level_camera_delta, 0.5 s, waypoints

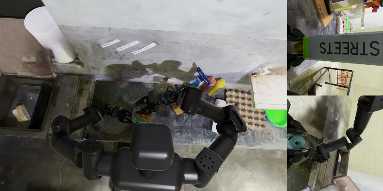R -25 890 248, -86 48 -16, -18 0 98, 31. L -45 1164 244, 93 26 -26, -27 0 -96, 25. Camera 1284, 1 94 34, 100 -1 0

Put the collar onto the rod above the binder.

R491504496500495500469 L500500500500500500475
